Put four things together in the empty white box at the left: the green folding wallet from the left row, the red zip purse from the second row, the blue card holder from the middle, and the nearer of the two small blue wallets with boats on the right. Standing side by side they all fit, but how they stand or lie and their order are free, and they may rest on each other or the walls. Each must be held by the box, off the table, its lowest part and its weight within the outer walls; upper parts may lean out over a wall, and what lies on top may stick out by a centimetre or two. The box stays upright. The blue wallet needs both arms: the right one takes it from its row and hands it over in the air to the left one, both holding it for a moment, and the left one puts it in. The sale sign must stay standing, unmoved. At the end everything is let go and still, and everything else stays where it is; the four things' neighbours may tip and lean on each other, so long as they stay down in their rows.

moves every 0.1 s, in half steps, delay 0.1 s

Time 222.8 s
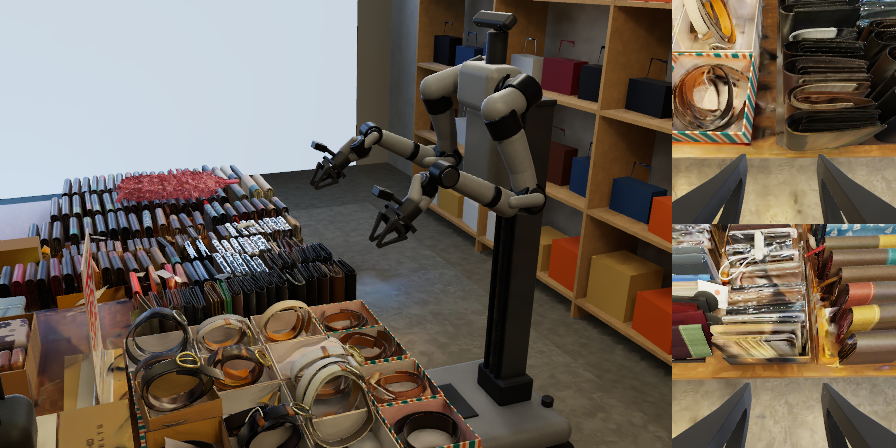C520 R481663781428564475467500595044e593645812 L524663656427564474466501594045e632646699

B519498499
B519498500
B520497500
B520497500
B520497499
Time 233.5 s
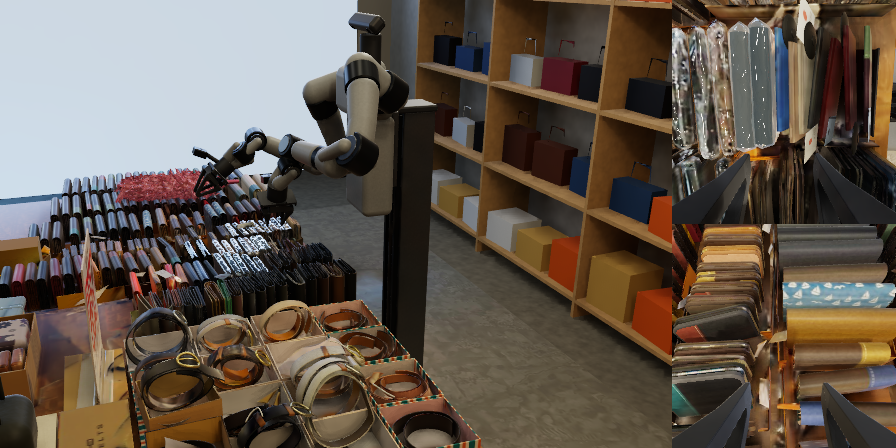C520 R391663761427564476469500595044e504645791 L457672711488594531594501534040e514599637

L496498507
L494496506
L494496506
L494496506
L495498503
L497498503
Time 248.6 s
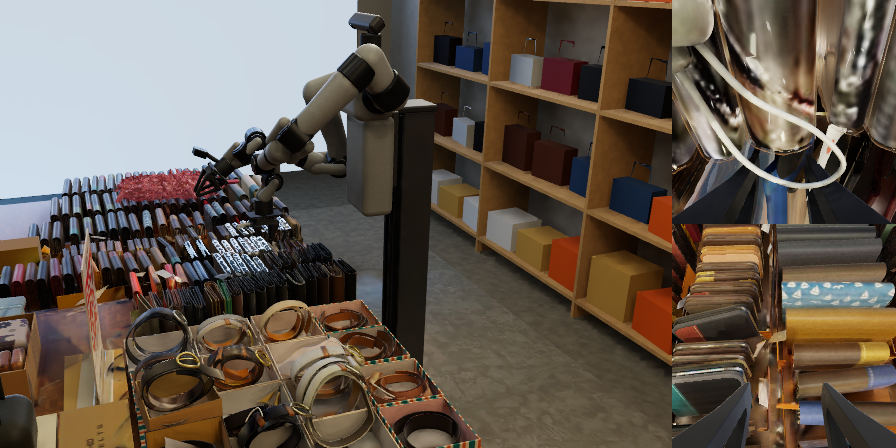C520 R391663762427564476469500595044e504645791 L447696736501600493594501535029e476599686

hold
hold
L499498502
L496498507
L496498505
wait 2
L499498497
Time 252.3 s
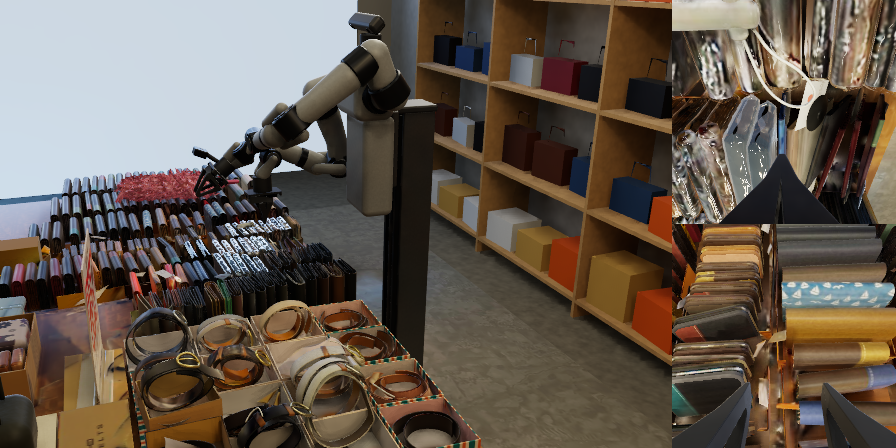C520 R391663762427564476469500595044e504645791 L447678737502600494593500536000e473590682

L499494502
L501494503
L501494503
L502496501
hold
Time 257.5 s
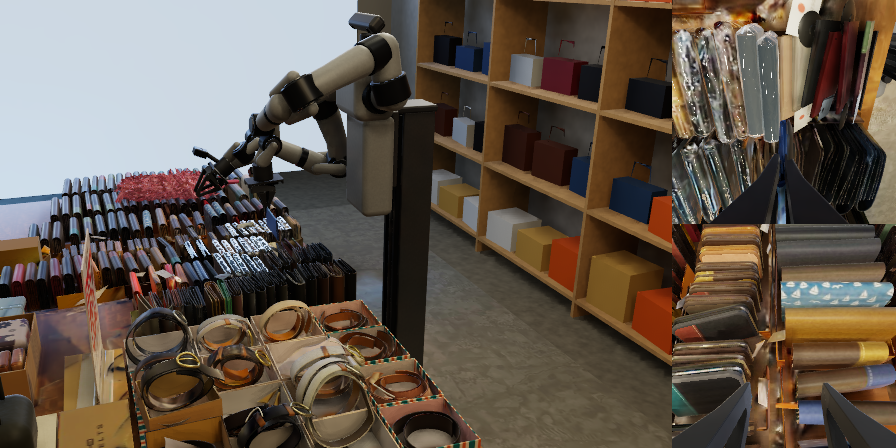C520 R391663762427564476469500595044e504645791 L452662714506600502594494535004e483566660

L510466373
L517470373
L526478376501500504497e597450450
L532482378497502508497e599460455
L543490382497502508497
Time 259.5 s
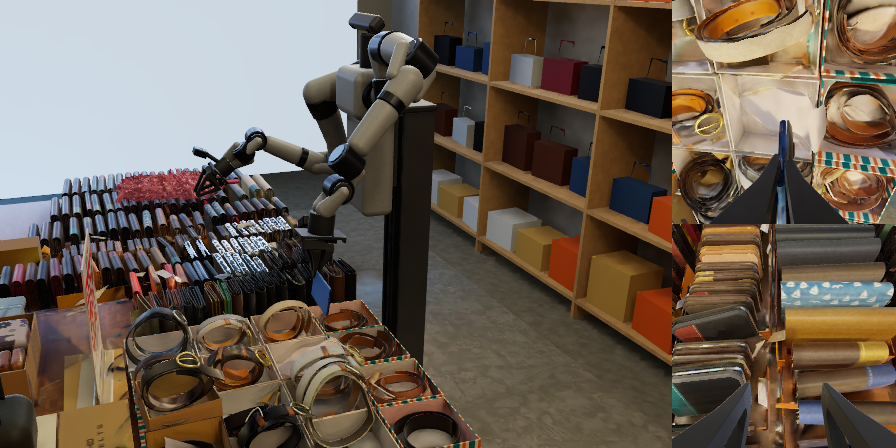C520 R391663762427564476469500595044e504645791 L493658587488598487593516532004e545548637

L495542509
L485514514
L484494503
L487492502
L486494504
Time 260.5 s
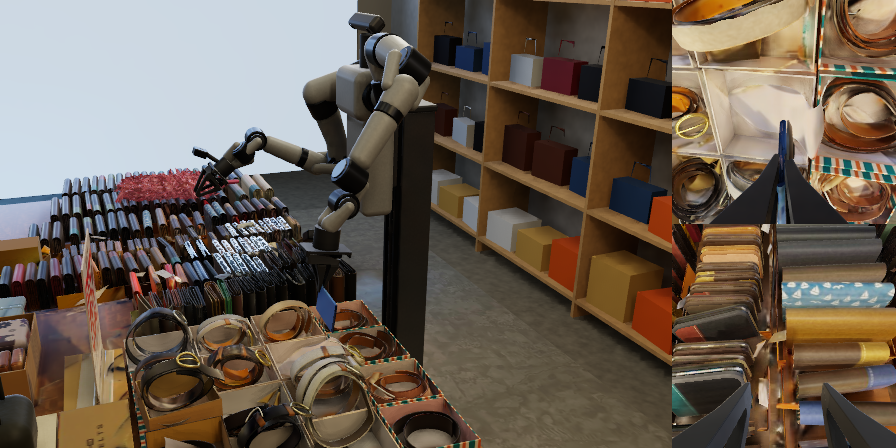C520 R391663762427564476469500595044e504645791 L493664588487599489594515531004e542551635

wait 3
L506520502497500508497
L509542503496500513497
L522562505495500509497
L525566502496500507497
L520560496
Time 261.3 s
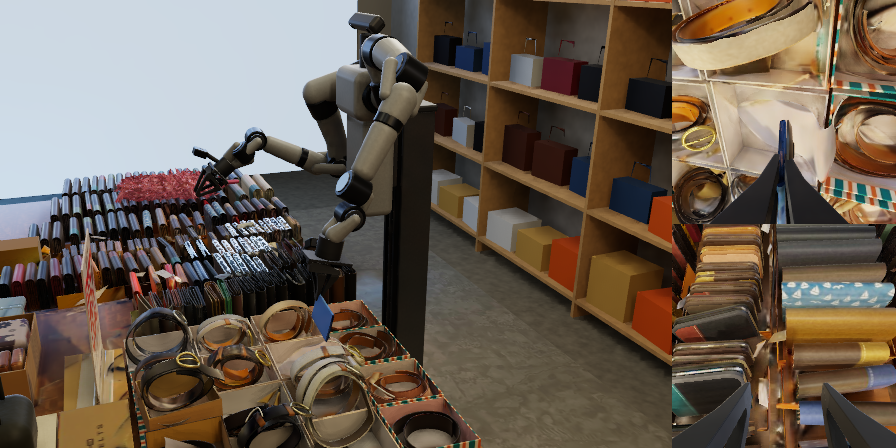C520 R391663762427564476469500595044e504645791 L492673590476596488592527529004e539556634

L520558492
L506554494
L504554493
L510550495
L510544495
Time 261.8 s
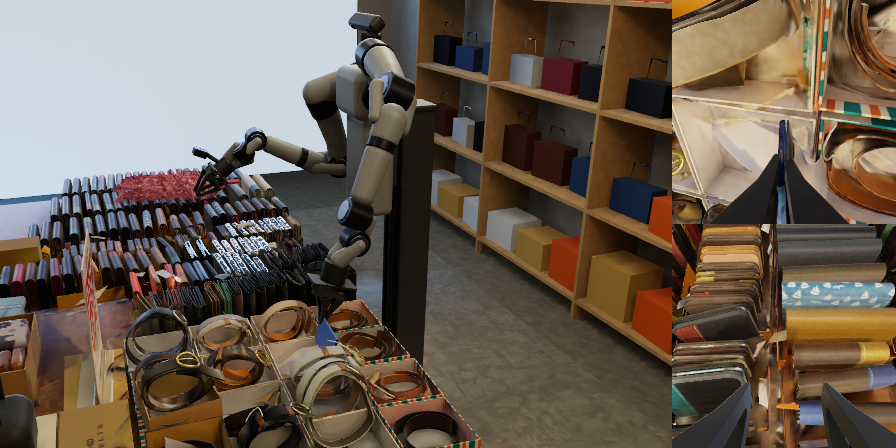C520 R391663761427564476469500595044e504645791 L494686589476596487592527529004e533565632

L508538494
L506538496
L507524498
L508510501
L506500496
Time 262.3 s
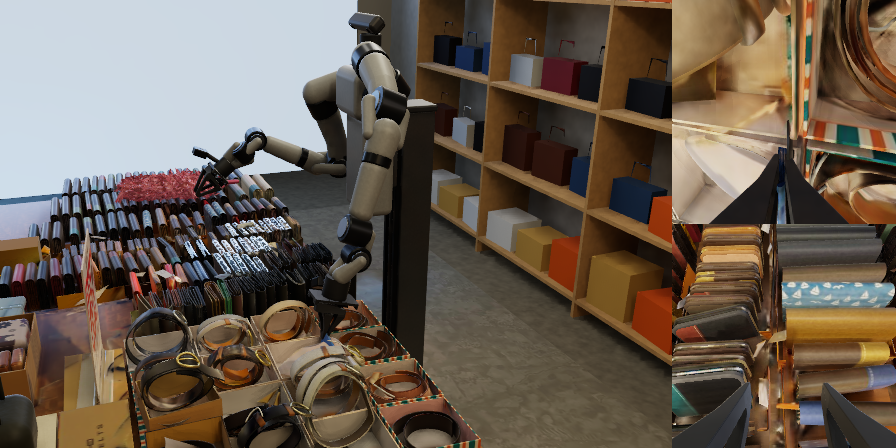C520 R391663761427564476469500595044e504645791 L495694589477596487592526529004e529572631

L504498495
L504498495
L503498497
L503498497
L503498497
L503498497
L503498497
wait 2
L500498500498500499514
L498498499500500500511
L499496497500500500508
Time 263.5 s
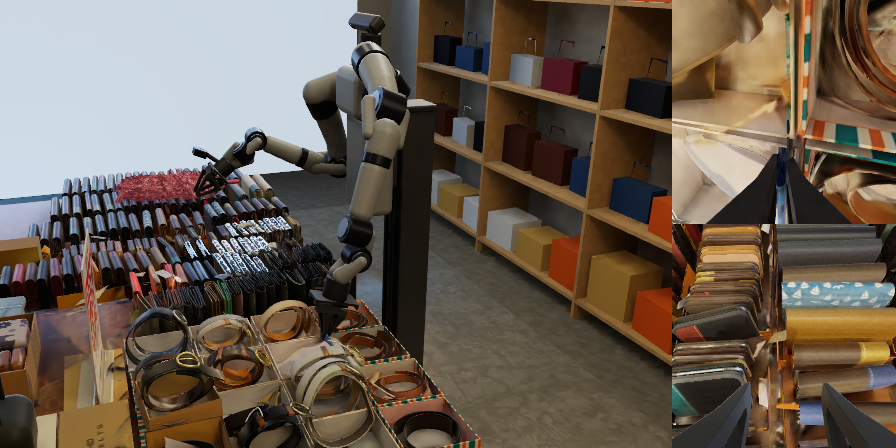C520 R391663761427564476469500595044e504645791 L495693589477596487592526529009e529572631

hold
hold
hold
L506474506
L512448508
L511424506498500499507
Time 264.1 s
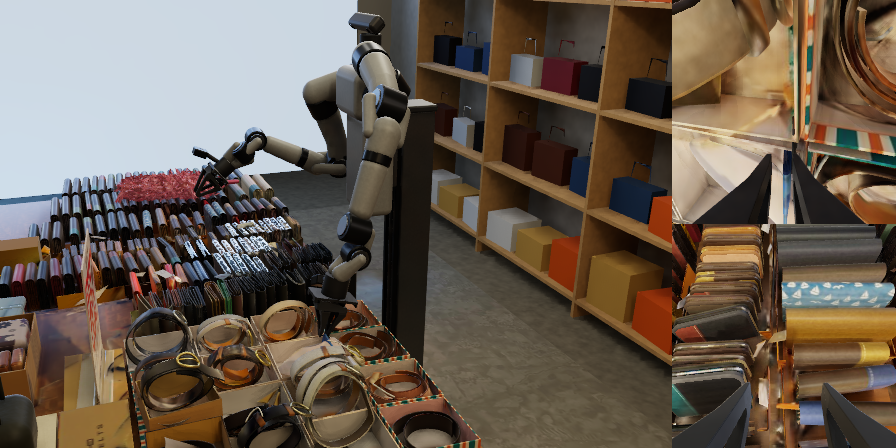C520 R391663762427564476469500595044e504645791 L494690592476596489592526528013e532567632

L515414494497498497507
L500404506503498492513
L487396515504498487510
L447424539503500491507
L418456557502498494500
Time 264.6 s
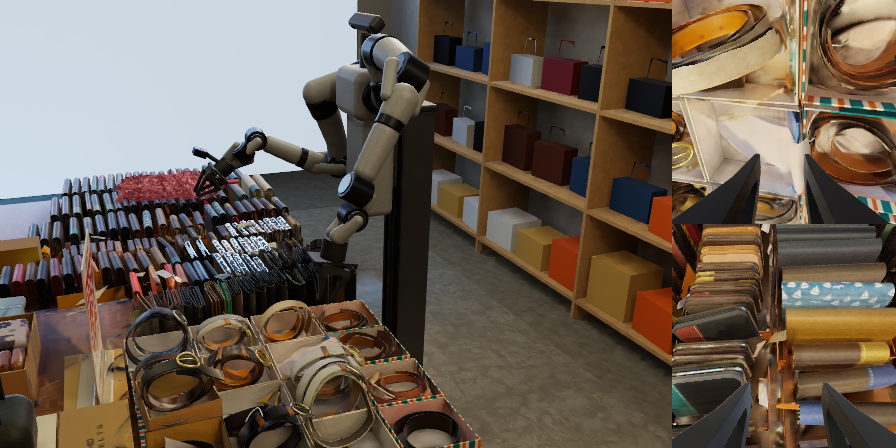C520 R391663761427564476469500595044e504645791 L492668595483598490593520530029e540553635

L408488579505500491500
L397498586504502493500
L393498580504502495500
L398500584504502493500e445518494
L402502583505500491500e441524495
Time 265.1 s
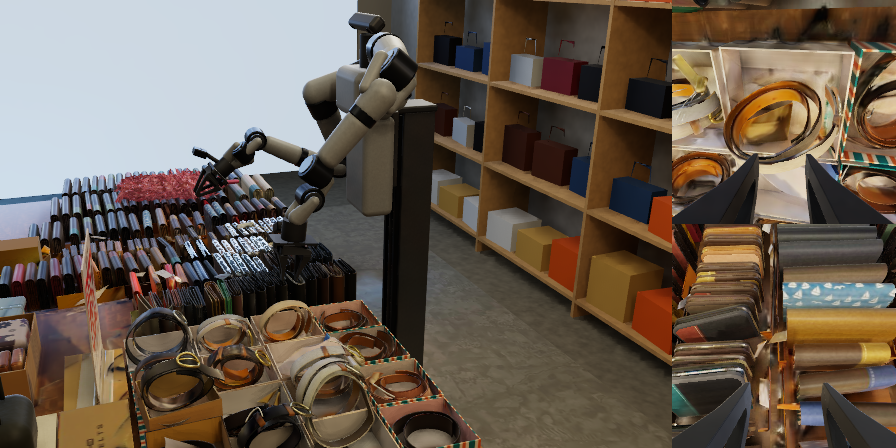C520 R391663761427564476468500595044e504645791 L468666614488599494594513532030e531553635

L407508587505500491500
L414512587506500489500
L408508587505500491500
L400502585504500493505
L404504584503500492505
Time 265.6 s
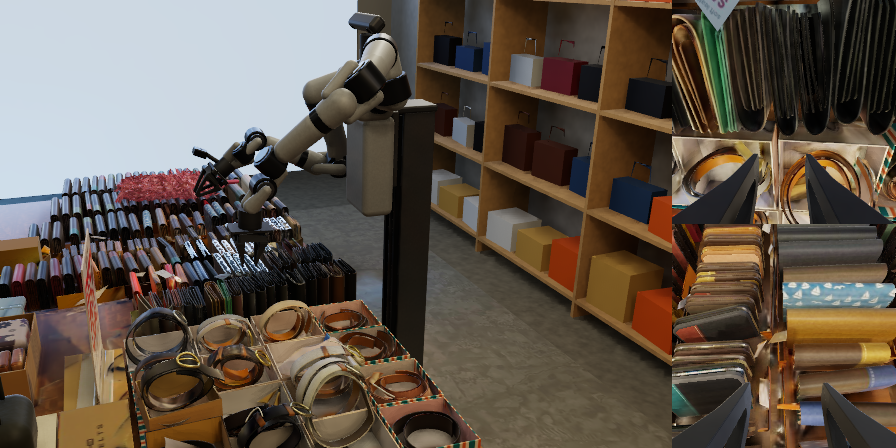C520 R391663761427564476469500595044e504645791 L446667633494600498594507533031e515559637

L420512576503500491500
L430516569505500491500
L459534541
L485552520
L503540505e492534499
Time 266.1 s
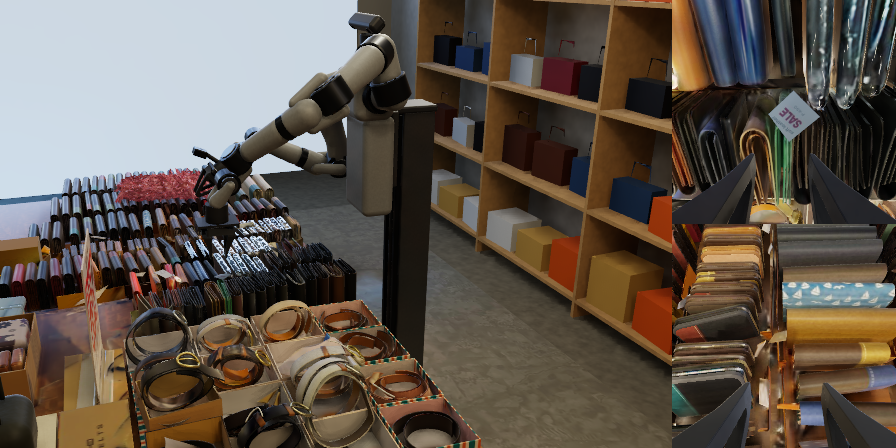C520 R391663761427564476469500595044e504645791 L427673650499600502595501532034e499567643

L504516501e501516496
L500498494
L500494494
L500494494
L500494494
L499494496
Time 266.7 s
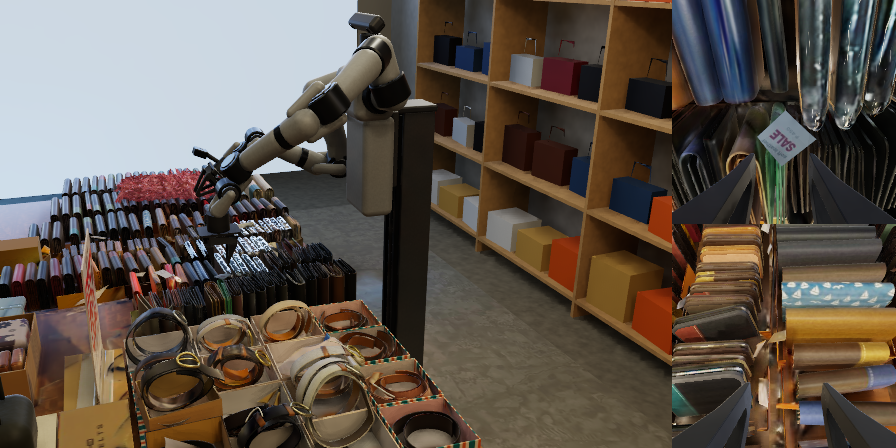C520 R391663762427564476469500595044e504645791 L428676650499600501595500532034e497572643

hold
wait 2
L496522501500500500493
L492544504500498500493
L499556502500498500495
L501556515
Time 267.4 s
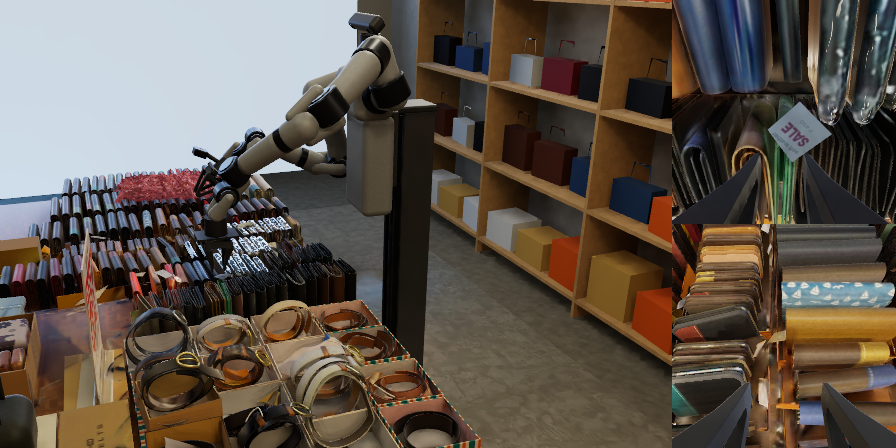C520 R391663762427564476469500595044e504645791 L427681648500600500594500535027e496574644

L497542508
L494530504
L503522497
L513518492
L517516487
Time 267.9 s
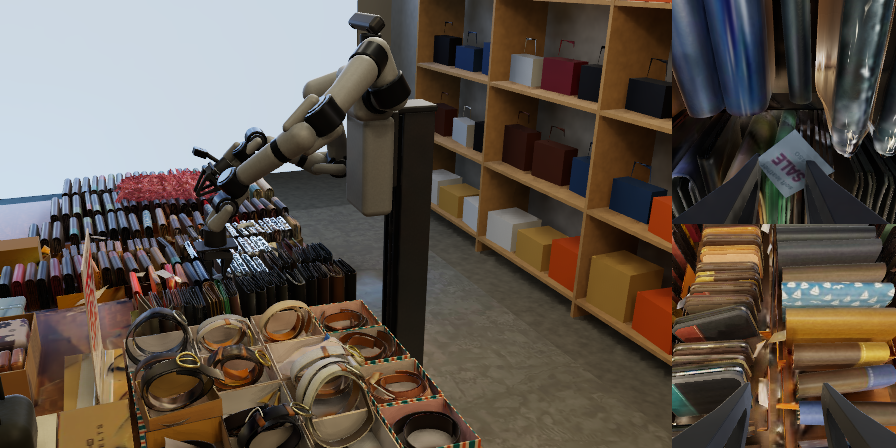C520 R391663762427564476469500595044e504645791 L425685648498600500594502535027e494579645

L518516485
L518518485
L519520487
L517526493
L515536499
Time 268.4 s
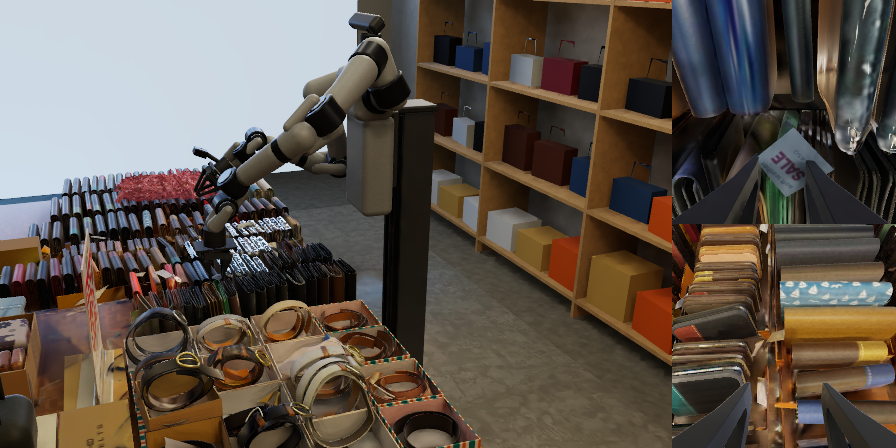C520 R391663762427564476469500595044e504645791 L425685647497600501594502533027e495578645

L516534501
L524532504
L528532503502502494500
L528532505502502494500
L528532505502502494500
L528532505502502494500
L528532505502502494500
L528532505502502494500
L528510505502502494500
L530490506502502494500
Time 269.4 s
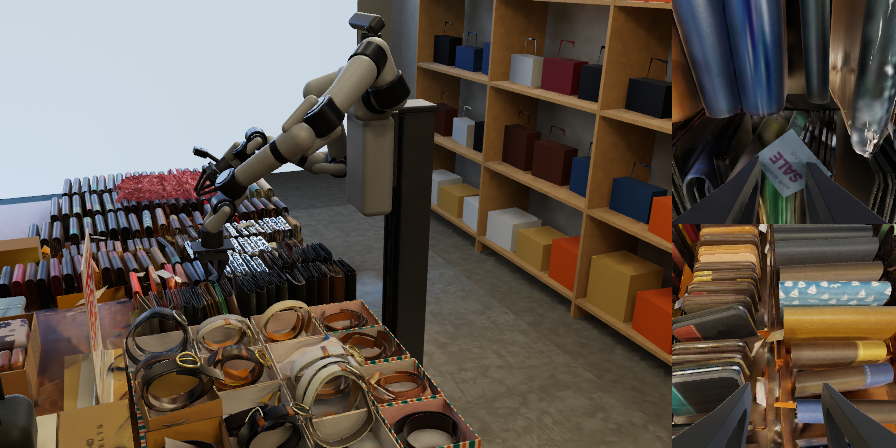C520 R391663762427564477469500595044e504645791 L423685647496600499594504533027e494578645

L523472506
L508456502
L491452516
L487460525
L491500527
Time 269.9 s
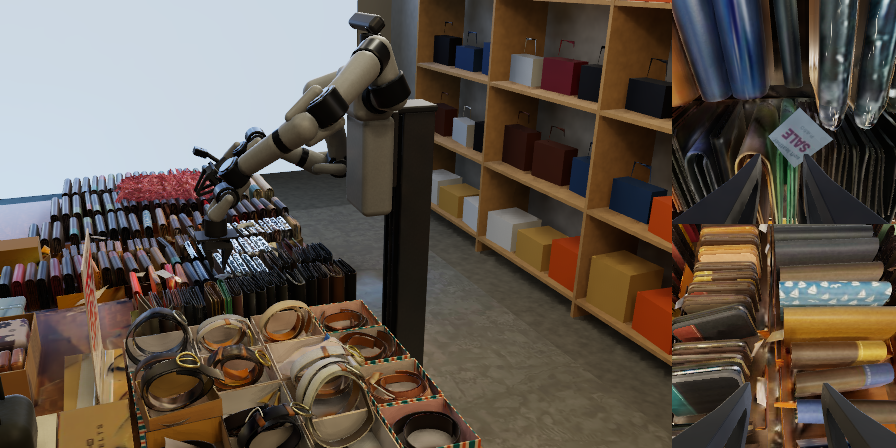C520 R391663762427564476469500595044e504645791 L425676649498600499595503532027e496574644

L498534518
L505536510
L503518509
L496502501
L494498500
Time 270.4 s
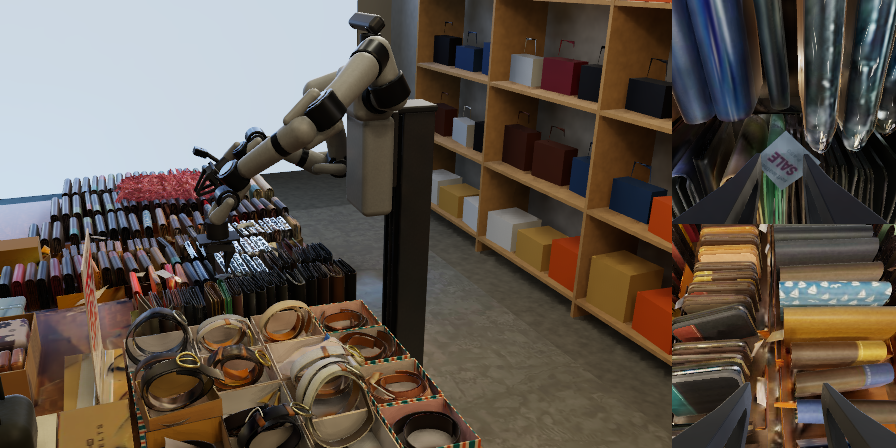C520 R391663762427564476469500595044e504645791 L427681651501600501594499533027e495575644

L494498500
L494498500
L496500501
hold
hold
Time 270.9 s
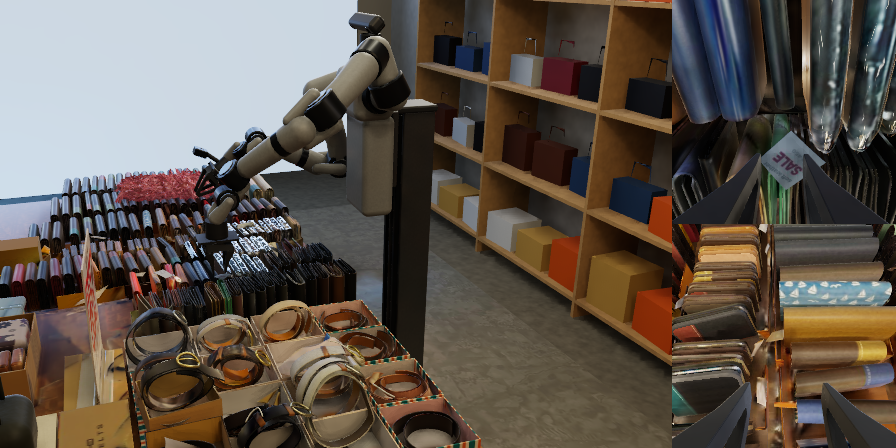C520 R391663762427564476469500595044e504645791 L426681651500600500594500533027e495576645

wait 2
L497514501
L497530503502498501500
L500536506
L503534509
L502518501
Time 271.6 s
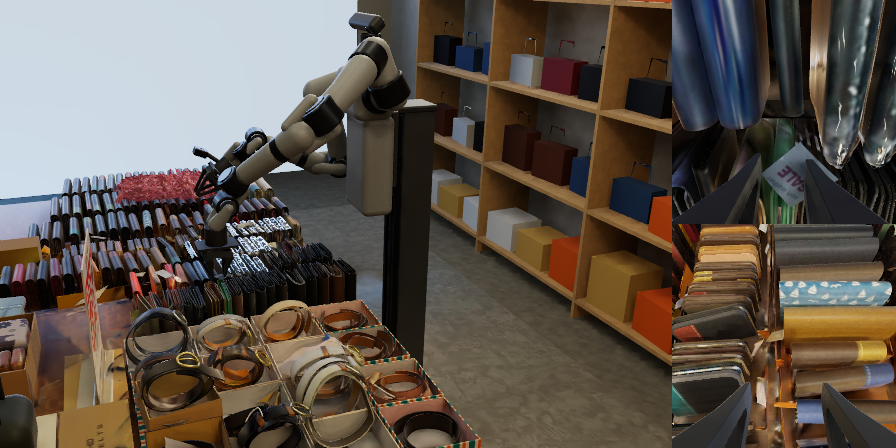C520 R391663762427564476469500595044e504645791 L426687650500600499594501535027e494579646

L502506494
L507502485
L507500484
L509500480
L509500478
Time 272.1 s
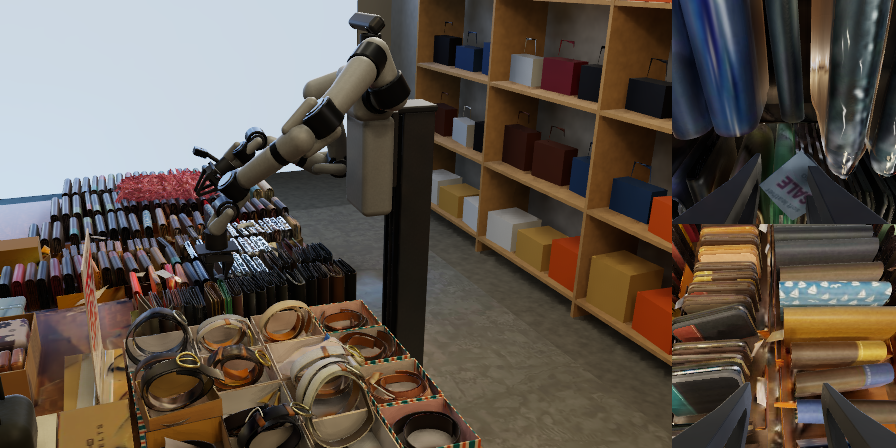C520 R391663762427564476469500595044e504645791 L426688649499600500594501534027e494580646

L507500485
L506502494
L504510501
L503518505
L503516503
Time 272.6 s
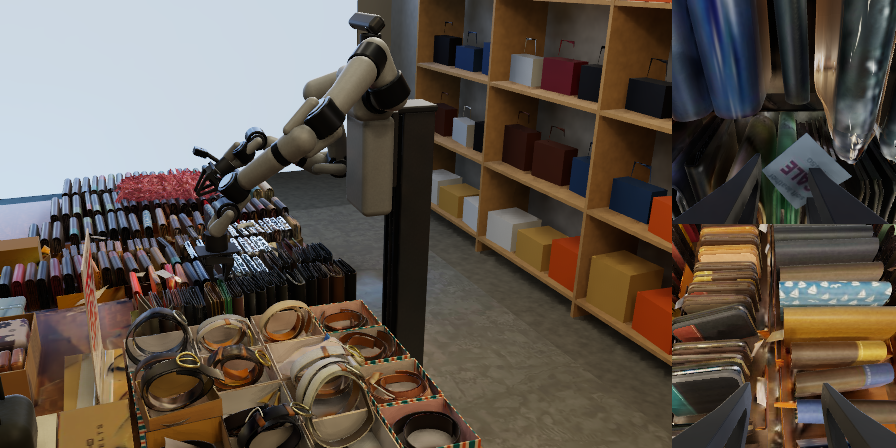C520 R391663762427564476469500595044e504645791 L426688647498600500594502535027e494580645

L508510502
L506506502
L504504501
L506504502
L505502504
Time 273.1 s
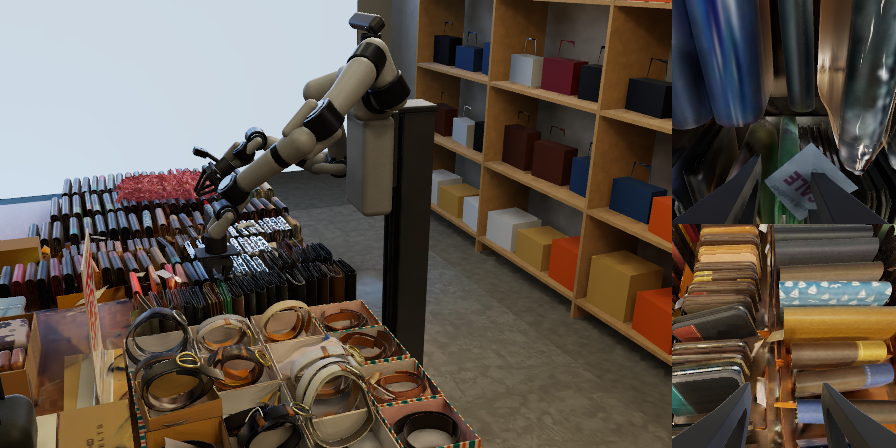C520 R391663762427564476469500595044e504645791 L426689647498600500594502534027e494581646

L503502503
hold
hold
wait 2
L503498497
L502498492
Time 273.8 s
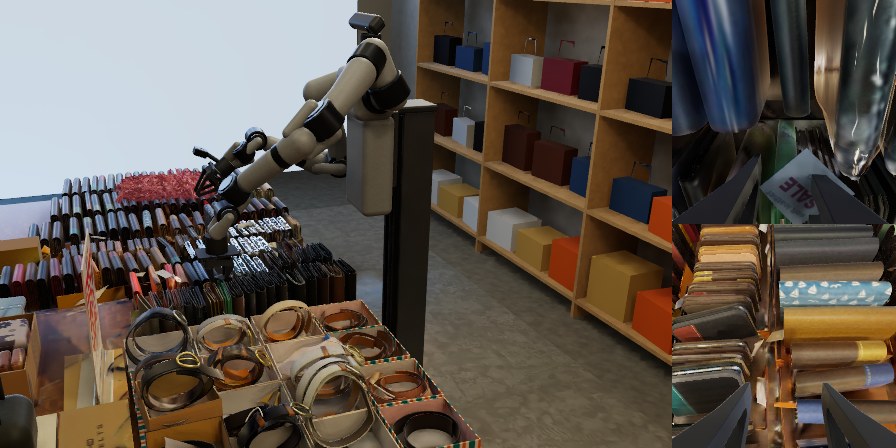C520 R391663762427564476469500595044e504645791 L426690648498600501594501534027e494581645

L502498494501500498473
L502498494499500497473
L499498496498500499488
L501498498498500499494
L500498500500500500494
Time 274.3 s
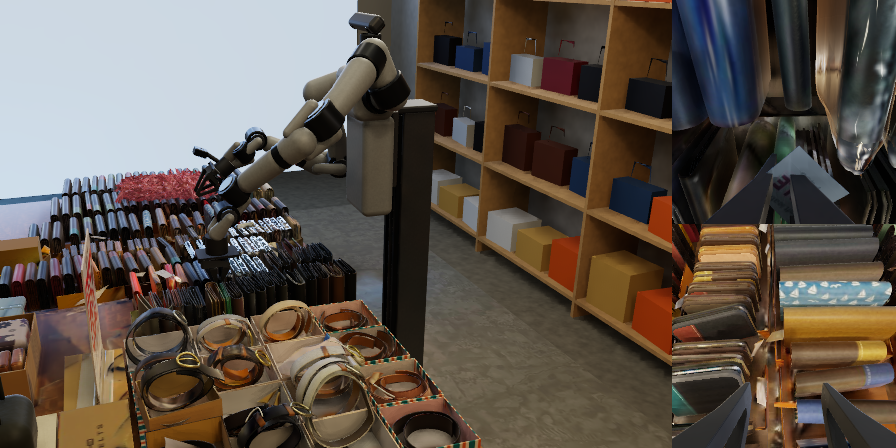C520 R391663762427564476469500595044e504645791 L426690647498600501594501533007e494581645

L500498500500498500494
L500474500
L500452500
L497426495
L495408490
L497390491
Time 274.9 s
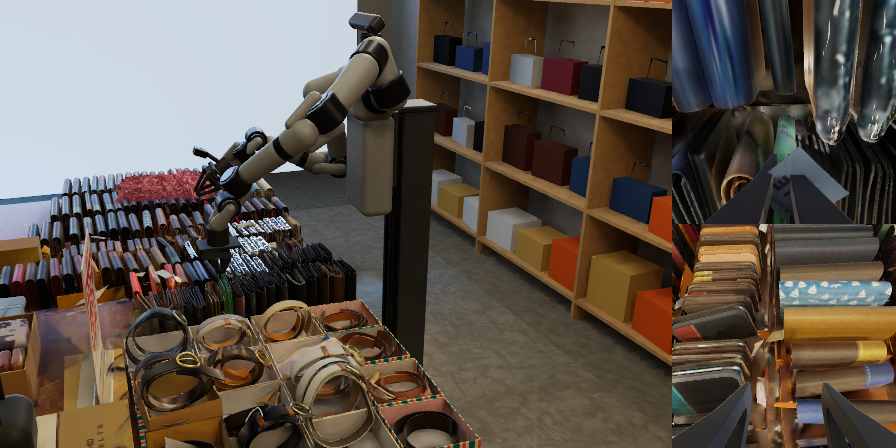C520 R391663762427564476469500595044e504645791 L427679647498600502595501532007e498573643

L499382489
L523390461
L546402435
L577430414497496501494
L587448413499500504494
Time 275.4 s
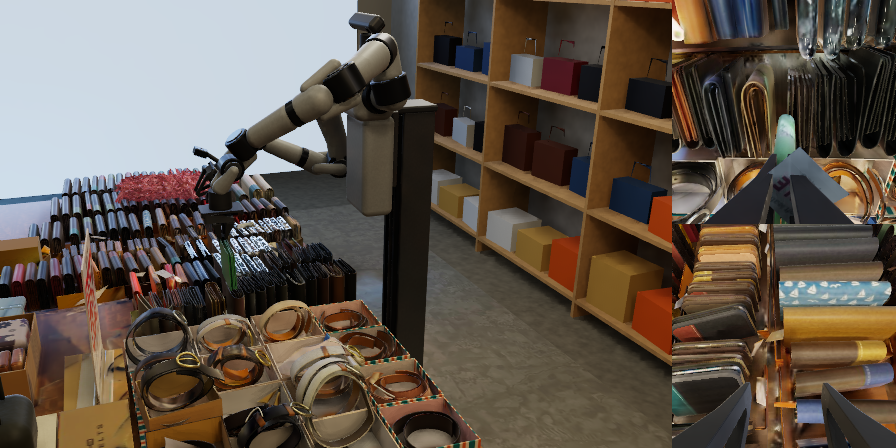C520 R391663762427564477469500595044e504645791 L433657639498600499594502533007e508558639

L595468415499502508494
L596478413496502513494e609474483
L598484414495500515494e607480489
L601492417498500514494
L603492418498502514494
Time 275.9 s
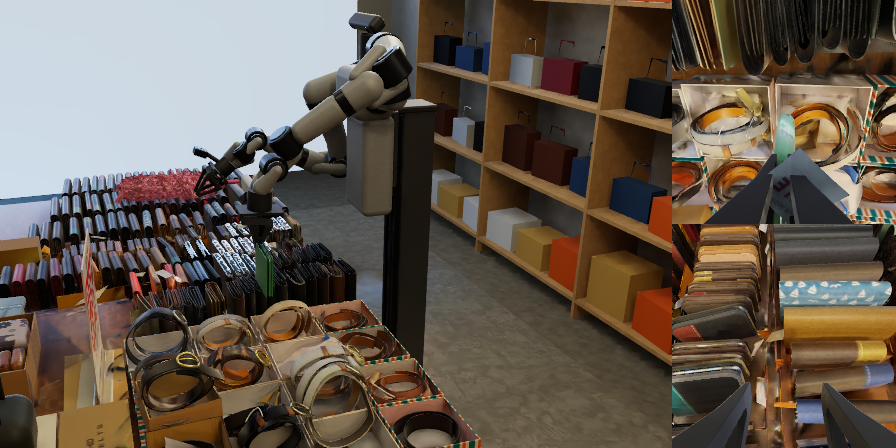C520 R391663762427564476469500595044e504645791 L461652615490600497595510531007e535549636

L601490417496502513494
L599488415496500513494
L600490413496500513494
L587510426496500511494
L575530438497500510494
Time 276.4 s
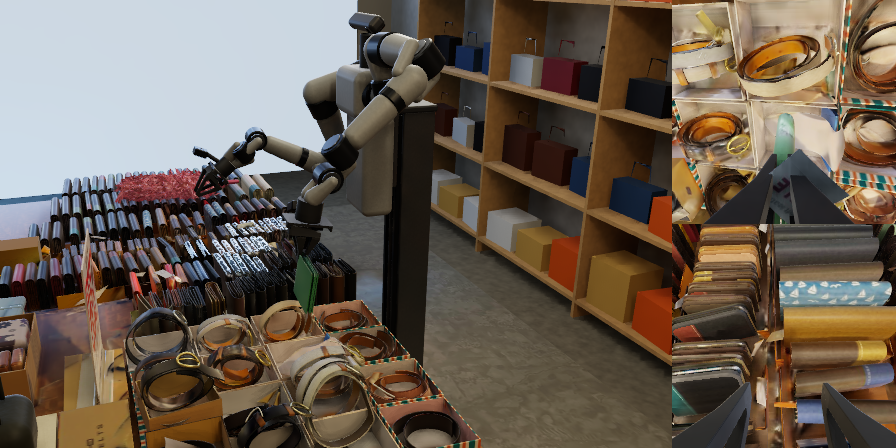C520 R391663762427564476469500595044e504645791 L484651596481598495594520529007e549547637

L543562472
L514582496
L492580510
L489568509
L494548494
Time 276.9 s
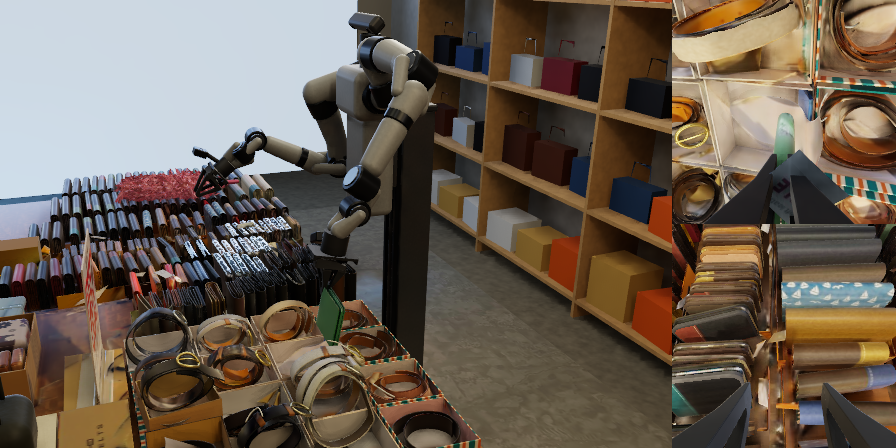C520 R391663762427564476469500595044e504645791 L495670590479598494593521530007e544554634

L494534487
L492516493
L489504503
L486496504
L485494501
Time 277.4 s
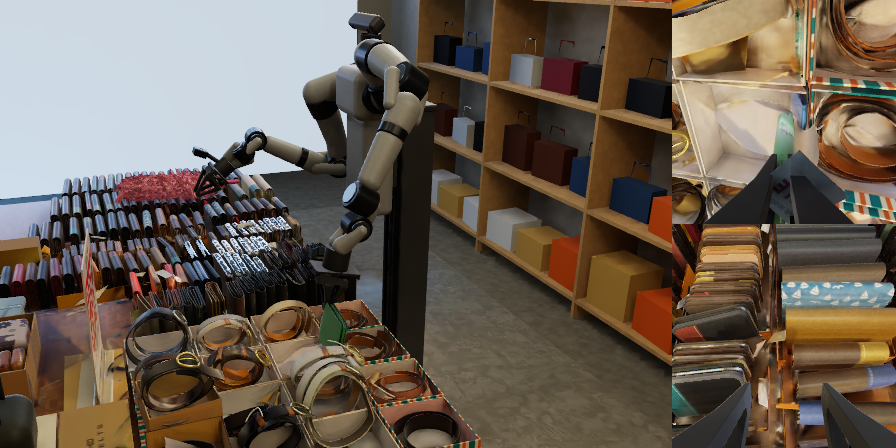C520 R391663762427564476469500595044e504645791 L496675588480598494593521530007e541559632

L487494502
L487494502
L491496501
L494496500
L496498501
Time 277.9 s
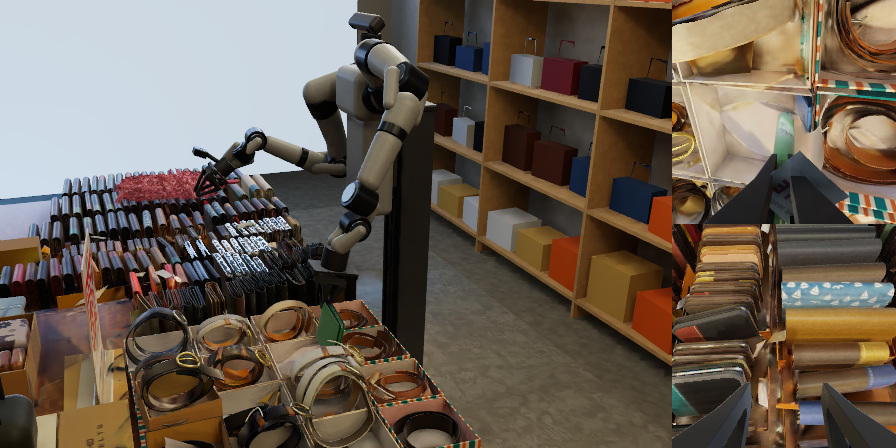C520 R391663762427564476469500595044e504645791 L495674588479597494593522530007e540559632

hold
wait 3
L500504500
L501510503
L501516503
L502522501
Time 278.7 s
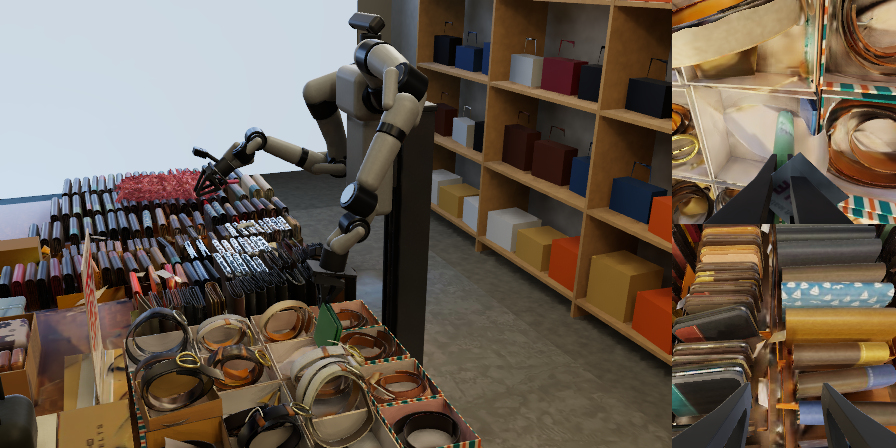C520 R391663762427564476469500595044e504645791 L494676589478597494593523529007e539560632

L503528497
L501532498
L502538501
L502540501
L503540499
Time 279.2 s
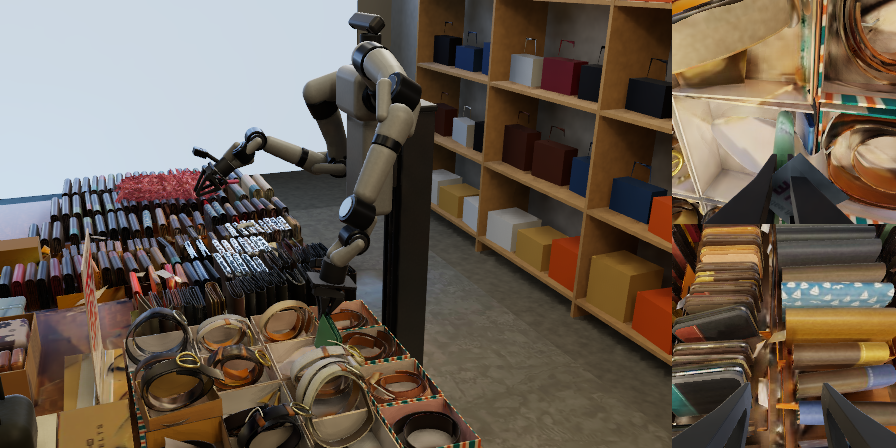C520 R391663762427564476469500595044e504645791 L494683588478597494593523529007e536565631

L504540501
L506526502
L507512504
L507504504
L508504503
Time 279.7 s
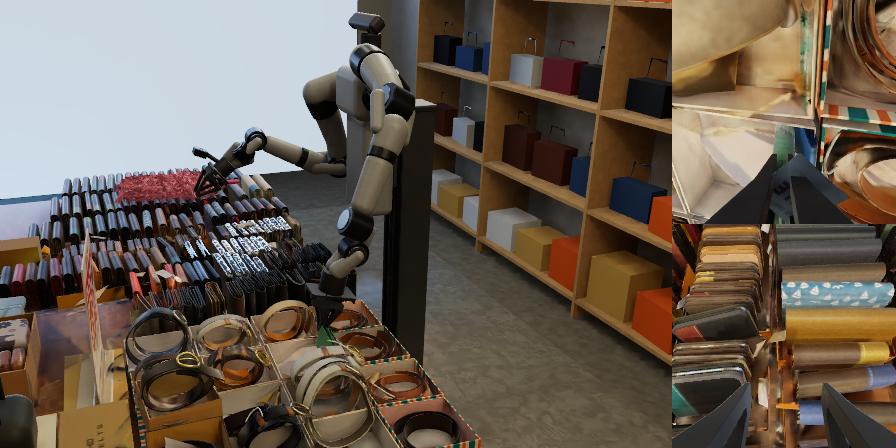C520 R391663762427564476469500595044e504645791 L493689588477597493593524529007e533570630

L506504502
L508504503
L508502503
L504500501
hold
L502500501500500500520
L502500501500500500520
L502500501500500500515
L498496499
L496496499
L497496497
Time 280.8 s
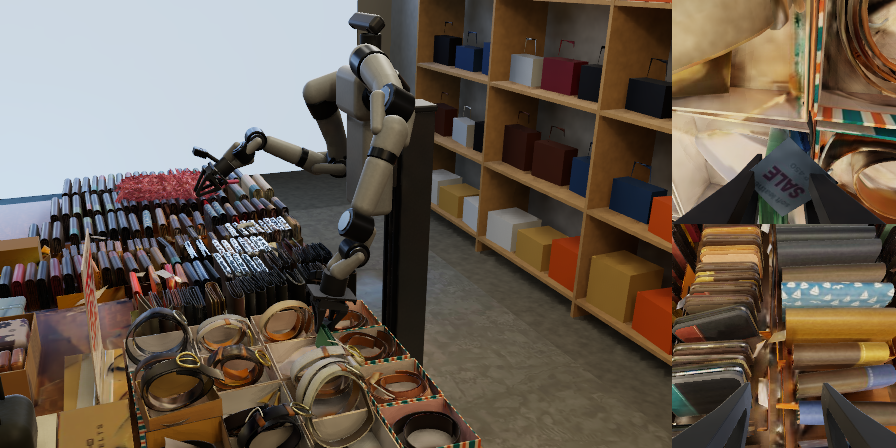C520 R391663762427564476469500595044e504645791 L494689588478597494593523529025e534569630

hold
L506470502
L511444504
L510420501499498497500
L513410494497496495500
L487408515501496492505
L469410530500496487505
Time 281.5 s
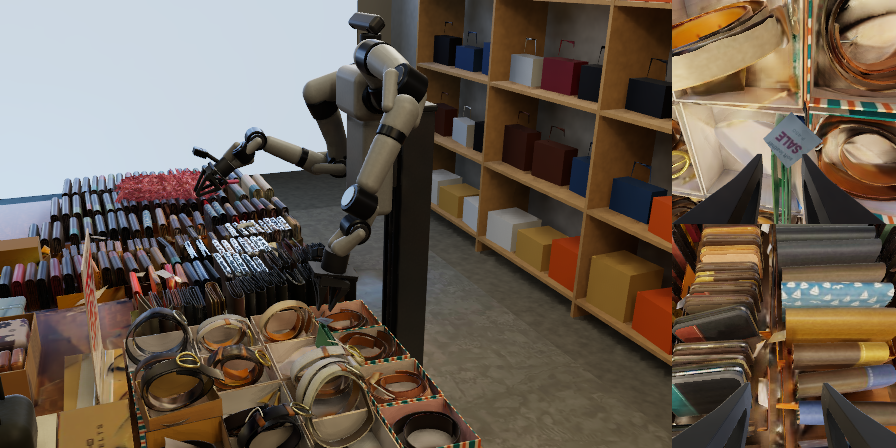C520 R391663762427564476469500595044e504645791 L495675592480598497594520528026e540559632

L433442556499496491500
L411476571499496496500
L407502589502498494500
L405506595502498494500
L404502590502498494500
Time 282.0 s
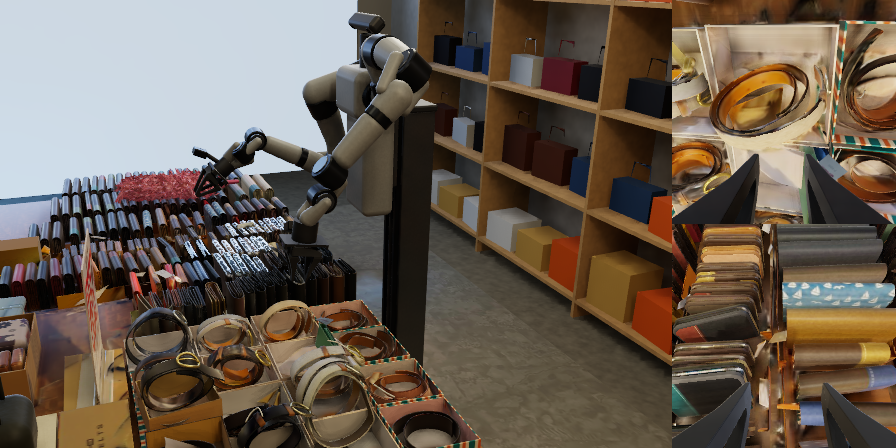C520 R391663761427564476469500595044e504645791 L478666609487599496594514530029e540553634

L404500590502498494500
L400500591e437528494
L401502595502500494500e432534496
L411510597503498491500
L417512597503498491500
